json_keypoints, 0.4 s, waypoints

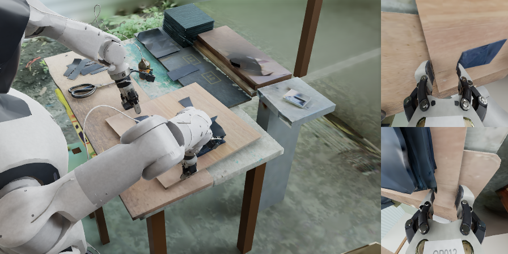R 478 -10 24, 3 28 -96, 9 -96 -28, 52. L 474 356 21, 17 -29 -94, 6 -95 31, 58. Camera 25 -836 1035, 38 65 -66, 86 -50 0
{"right": {"points": [474.5, -43.6, 139.5, 474.7, 24.4, 34.3, 481.0, -44.2, 14.4]}, "left": {"points": [454.0, 391.3, 134.2, 476.1, 319.0, 33.1, 471.7, 393.2, 9.2]}}

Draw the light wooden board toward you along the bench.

{"right": {"points": [448.2, -34.0, 141.9, 445.5, 35.8, 38.2, 452.4, -30.8, 17.0]}, "left": {"points": [432.6, 386.0, 136.4, 453.1, 312.2, 36.5, 449.9, 384.0, 11.7]}}
